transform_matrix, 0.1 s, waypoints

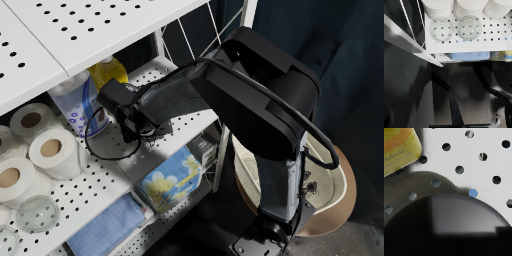R 398 -148 18, 43 -22 -87, -44 -90 1, 78. L 194 247 309, 47 -2 -88, -1 -100 2, 98. Camera 38 2 599, 40 -35 -85, -66 -75 0
right matrix: 0.784 -0.444 0.434 0.398 -0.385 -0.896 -0.220 -0.148 0.487 0.005 -0.873 0.018; gripper: 0.078
left matrix: 0.884 -0.006 0.468 0.194 0.002 -1.000 -0.016 0.247 0.468 0.015 -0.884 0.309; gripper: 0.098

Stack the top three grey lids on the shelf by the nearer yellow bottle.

right matrix: 0.784 -0.443 0.435 0.397 -0.381 -0.897 -0.225 -0.149 0.490 0.011 -0.872 0.020; gripper: 0.098
